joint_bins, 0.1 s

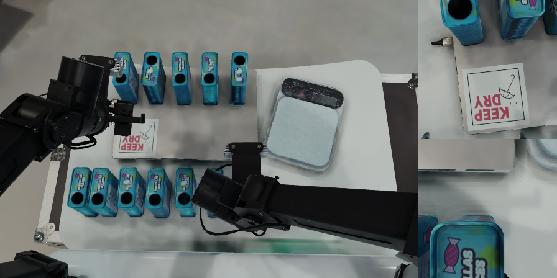R joints 66 101 54 -32 25 63, 194 -33 84, 42 0 -91, 1 -100 0, 35. L joints -18 75 51 -36 -8 -10, 312 224 180, 46 -4 -89, -10 -100 -1, 51. Camera 0 1 872, 36 5 -93, 3 -100 -4

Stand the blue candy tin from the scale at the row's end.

128 129 128 128 128 128 146 128 128 128 128 128 128 147
